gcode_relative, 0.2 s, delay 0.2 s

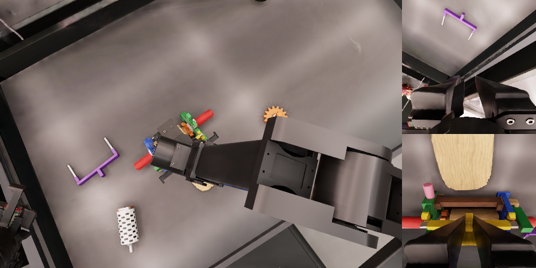R 391 12 78, 30 2 -95, -4 100 1, 10. L 440 309 310, 46 6 -88, -49 85 -20, 23. Camera 298 22 767, 16 -11 -98, -58 -81 -1

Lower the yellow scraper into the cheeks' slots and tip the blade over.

T1 G91 G1 X0.0 Y0.0 Z0.0 A0.0 B0.0 C0.0 S0.0
